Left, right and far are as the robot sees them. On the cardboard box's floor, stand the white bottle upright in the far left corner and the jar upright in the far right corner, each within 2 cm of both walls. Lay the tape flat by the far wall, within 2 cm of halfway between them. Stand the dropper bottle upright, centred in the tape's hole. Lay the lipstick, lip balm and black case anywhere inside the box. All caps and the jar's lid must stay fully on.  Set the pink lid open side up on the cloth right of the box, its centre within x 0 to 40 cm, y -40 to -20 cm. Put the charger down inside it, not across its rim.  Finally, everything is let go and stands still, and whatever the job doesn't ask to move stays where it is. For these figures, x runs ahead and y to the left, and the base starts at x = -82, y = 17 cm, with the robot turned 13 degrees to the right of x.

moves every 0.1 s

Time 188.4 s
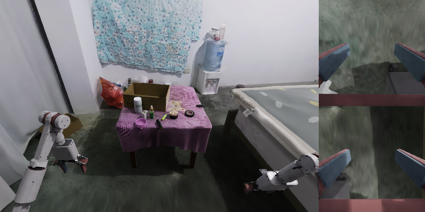C533 R603666338502596527600498501079e619654263 L404662359502600502600498500078e395642295 E500532

R498497502e500499504 B500500501
R492488508501501501500e503495516 L499502498
R484476517503502503500e505490529 L499502498
R479466522504502503500e507484541 L500501499
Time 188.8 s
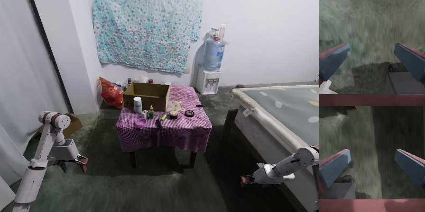C533 R598658343500595530600501498079e620650272 L404662359502600502600498500078e396642295 E500532

R478456524505502502500e508477551 L500501499
R478449524506503502500e509470557
R481446522506504501500e511462559
R487444518505505499500e511455559
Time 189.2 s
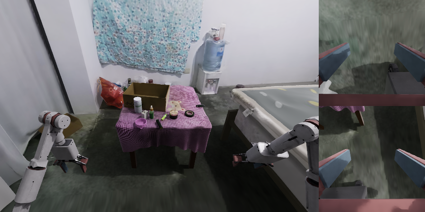C533 R588637352498592538600505492079e623637295 L404662359502600502600498500078e396642295 E500532

R492444514505507498500e511450556
R497446510506507497500e511448549
R503449507505508496500e510448541
R507455505504508496500e509450534
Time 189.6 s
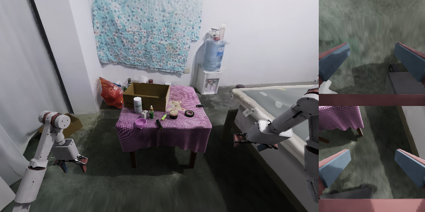C533 R586615356506589544598503480079e627616315 L404662359502600502600498500078e396642295 E500532

R508463503504507496500e508458525
R508472500503506497500e506468517
R506484499502504498500e505480509
R503494500e503492503
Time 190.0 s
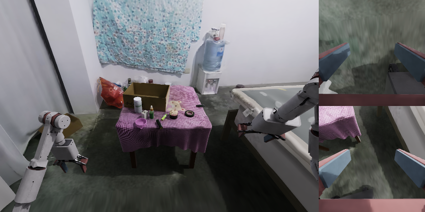C533 R588605357512587548596502473079e629604322 L404662359502600502600498500078e395642295 E500532

R502499499
R502501499
R502501499
R502500499
R502500499
R503501499
R503501499
R502501498
R502501498
R502501499
R502501499
R502500499
R502500499
R502501499
R502501499
R502501499
R502501499
R502501498
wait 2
Re513491497
Re524482492
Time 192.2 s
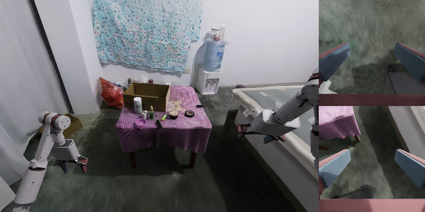C533 R587604353512587547596501473079e631600318 L403661356502600502600498499078e394639291 E500532

R503498500e525478489
R503497500e523477488 L500498499
R503498499e522477488 L500498499
R503498499e521477489 L500498499
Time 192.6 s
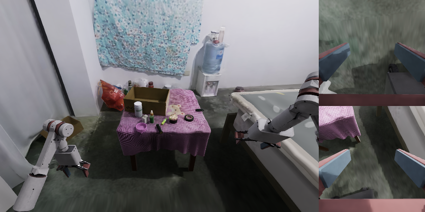C532 R589611355513587547596501472079e642599314 L405669360502600502600498498078e395642290 E500532

R503498500e519477489
R502499499e517478489 L500499498
R502498499e516477490 L500498498
R502498499e515477490 L500498499
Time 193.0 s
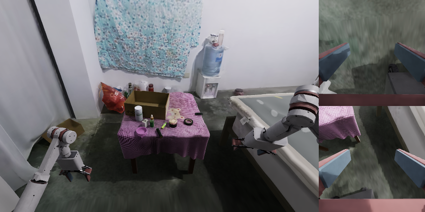C533 R587621358512587547596501473079e648600314 L403679360502600502600498500078e393645286 E500532

R503498499e514478490
R503498499e513478491 L499498499
R502499499e511479491 L499498499
R501499499e510479492
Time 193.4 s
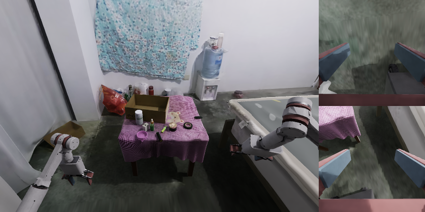C532 R587630360513587547596501473079e652600311 L403688363502600502600498499078e391648286 E500532

R502498499e510478493 L500498499
R502498499e509479493
R502498499e508479493
R502498500e508479493 L500498499
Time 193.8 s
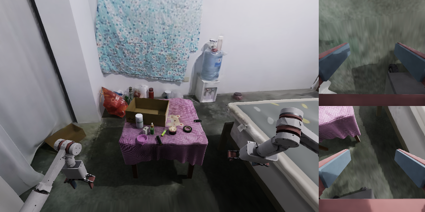C532 R590636351512587547596501473079e660598299 L406694353502600502600498500078e395647272 E500532

R502498500e507480494 L500498499
R502498499e506480495 L500498499
R501499499e506480495
Re505480495
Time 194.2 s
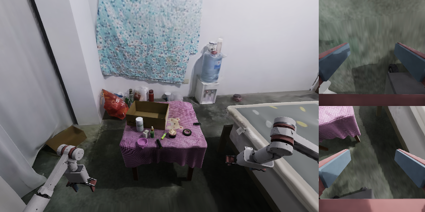C532 R585646355513587547596501472079e657600301 L401703360502600502600498499078e389650276 E500532

R502498499e505480495 L500498499
R502498499e505481496 L500498499
R502498499e504481496
Re503483497
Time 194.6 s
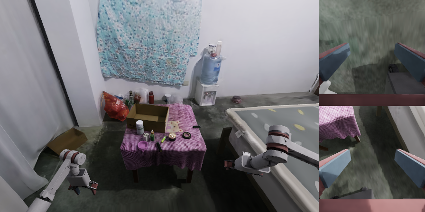C533 R585654353513587547596501473079e658602297 L401712356502600502600498499078e389653271 E500532

R501498499e502488498 L500498499
hold
hold
hold
hold
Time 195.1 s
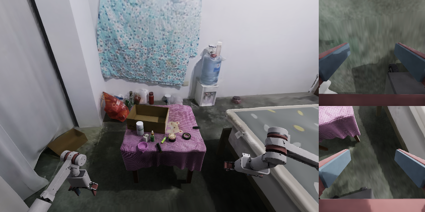C533 R590652350513587547596500473079e663598295 L405710353502600502600498500078e394649268 E495534

E290597
E290597
E337550
E407510
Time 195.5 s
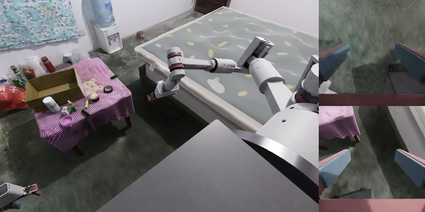C551 R498649380482587545593501536079e590595380 L349707272500600503580498560078e391646196 E463551

E475501
hold
hold
B505500505
B510500511
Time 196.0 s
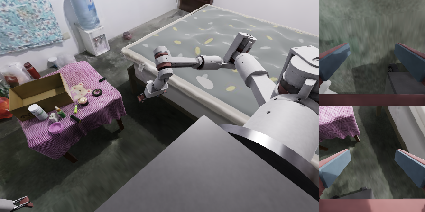C552 R485651380478587543590501545079e576597389 L346709259500600503575498567078e395648188 E458551

B514500515
B518500518
B519500519
B519500519
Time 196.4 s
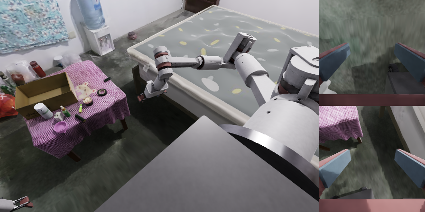C552 R488651383478587543590501544079e580597391 L349709263500600503575498566078e398648191 E458551

B519500519
B519500519
B519500519
B519500519
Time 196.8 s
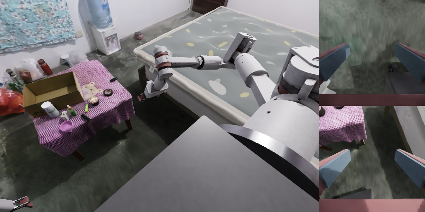C553 R486649380479587544590501543079e578595387 L345707261500600503576498565078e393646189 E458551

B519500519
B519500519
B519500519
B519500519
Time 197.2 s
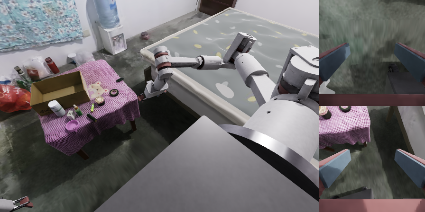C553 R484654380478587543589501545079e575600388 L345712258500600503574498567078e394651187 E458551

B519501519
B519501519
B519501519
B519501520
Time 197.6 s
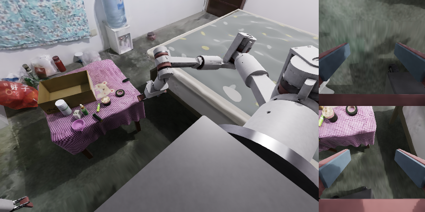C552 R487651380478587543589501545079e579597389 L349709259500600503574498567078e398648188 E458551

B519500520
B519500519
B519500519
B519501519
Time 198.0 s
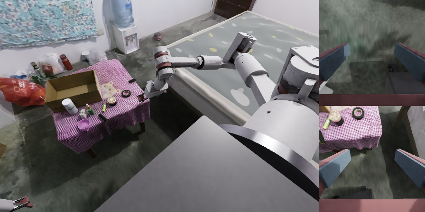C553 R485653378478587543590501544079e576599387 L346711257500600503575498567078e395650186 E458551

B519501519
B519501519
B519501519
B519500519
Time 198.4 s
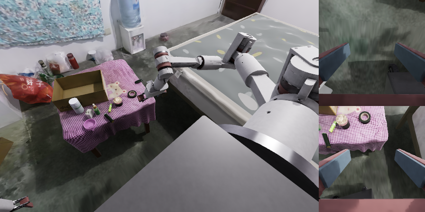C552 R486650379478587543589501545079e577595388 L348707256500600503574498567078e397647185 E458551

B520500519
B520500519
B520500519
B519501519
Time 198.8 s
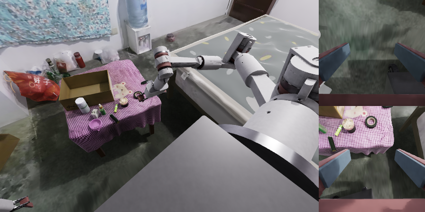C552 R486652379478587543590501544079e578597387 L347709258500600503575498567078e396649187 E458551

B519501520
B519501519
B519500520
B519500519
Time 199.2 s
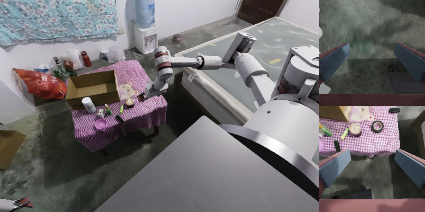C552 R488651381478587543590501544079e580597389 L349709260500600503575498566078e398648189 E458551

B519500519
B519500519
B519501519
B520501519
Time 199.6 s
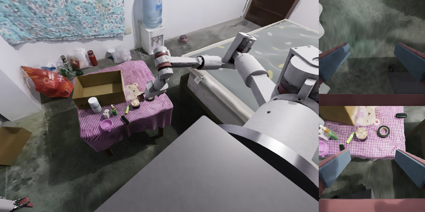C552 R488651378478587543590501544079e579597386 L349709257500600503575498567078e397648186 E458551

B520501520
B520500519
B519500519
B519500519
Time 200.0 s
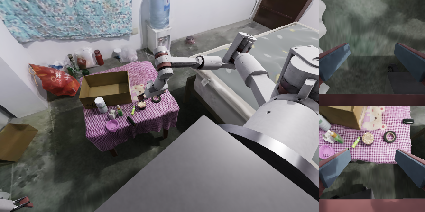C552 R486652382478587544590501544079e578598390 L347710262500600503575498566078e395649190 E458551

B519500519
B519500520
B519500519
B519500519
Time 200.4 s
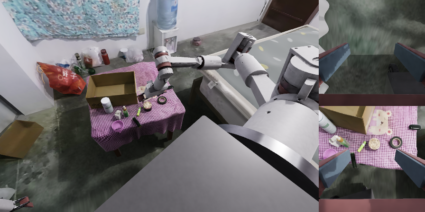C552 R485651382478587543589501545079e576597390 L347709259500600503574498567078e397648188 E458551

B519500519
B520500519
B520501519
B520501519
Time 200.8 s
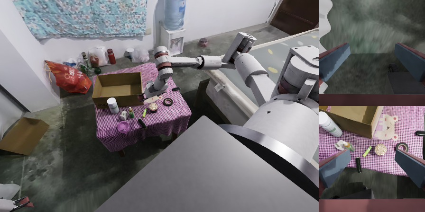C552 R487651382478587544590500544079e578597390 L347709262500600503575498566078e396648190 E458551

B520501519
B519500519
B519500520
B519500520
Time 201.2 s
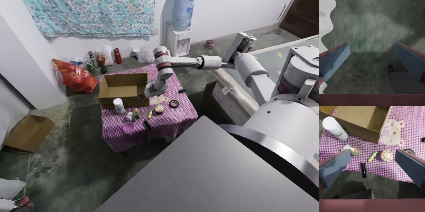C552 R487650381478587543589501545079e578595390 L349707259500600503574498567078e398647188 E458551

B519500519
B519500519
B519500519
B519500519
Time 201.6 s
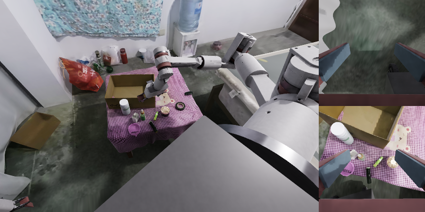C553 R484654379478587543589500545079e575600387 L346712257500600503574498567078e395651186 E458551

B520500519
B520500519
B520500519
B515500514
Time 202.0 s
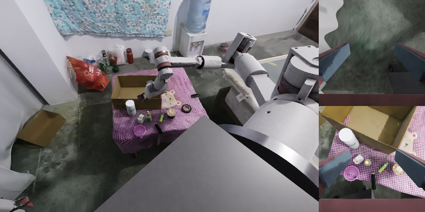C552 R490648378479587544590501543079e582594385 L350706259500600503575498566078e398645187 E458551

B509500509
hold
hold
hold
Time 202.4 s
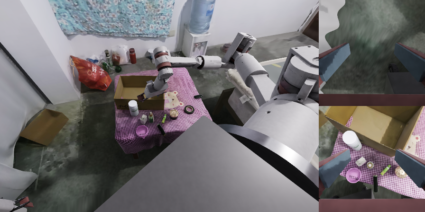C552 R485651380478587544590501544079e577597388 L346709260500600503575498566078e394648188 E458551

hold
hold
R495501502e496503499
R483505506502503501500e484512495
R470510507503507502500e469525489
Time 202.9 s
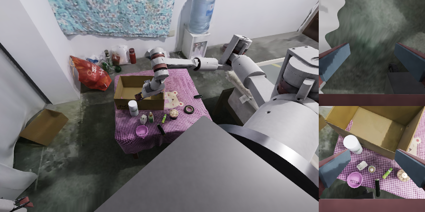C552 R481653383479586547591500540079e572601386 L346709260500600503575498566078e395648188 E458551

R462517504503508503500e460535482
R461523499502510502500e456540474
R466527492501512500500e455542467
R472528487500511500500e461539465
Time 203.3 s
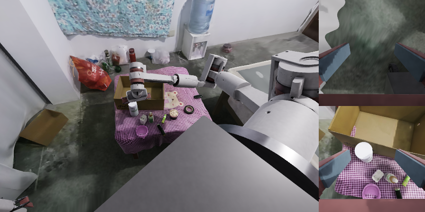C552 R465662384485583554597501524079e555617376 L346709260500600503575498566078e395648188 E458551

R481525485499508499500e472530468
R491517489499505499500e484518479
R496506494e494507492
R499501498
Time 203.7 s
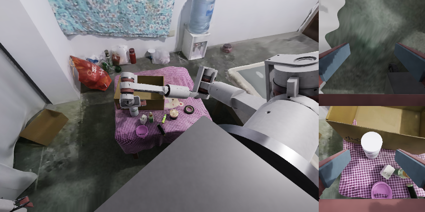C552 R462668380489584554598501518079e548624368 L346709260500600503575498566078e395648188 E458551

hold
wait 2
R500504502500500500494
R499508504500500500494
R500509505
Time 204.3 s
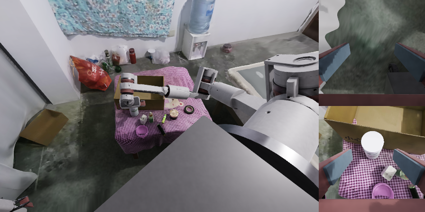C552 R461670381489584553598501518074e548625367 L346709260500600503575498566078e395648188 E458551

R500509505e504511489
R499509505e504513487
R499510503
R500509506
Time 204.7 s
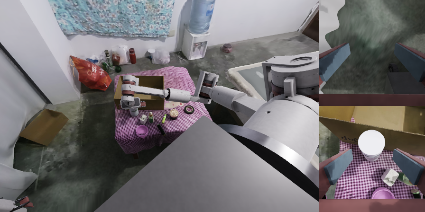C552 R461674384489584554598501518073e550629364 L346709260500600503575498566078e395648188 E458551

R500509506
R500509506
R500509506
R500507505e502505494
